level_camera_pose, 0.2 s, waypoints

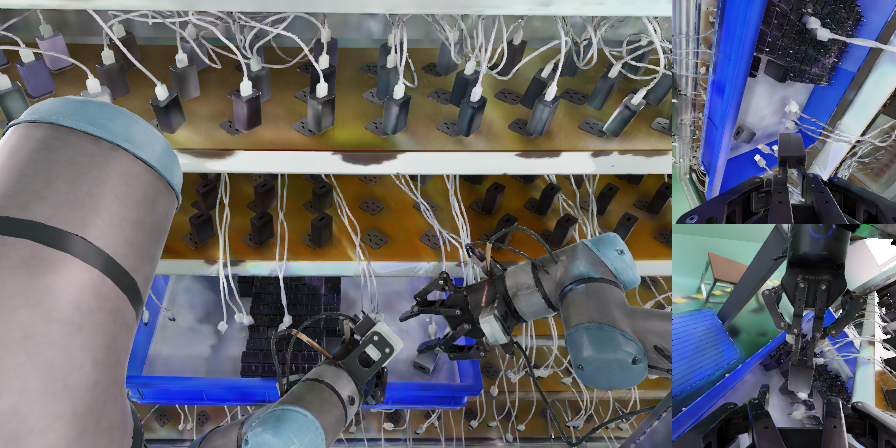R 131 688 459, -74 67 10, -51 -65 56, 53. L 74 686 440, 43 50 76, -32 -70 64, 15. Camera 661, 1 70 71, 100 -1 0
R533672365426567510449435556053 L518672360543550576468430564015

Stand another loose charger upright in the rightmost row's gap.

R537675366444581516436445554053 L518675364537557573453443568000
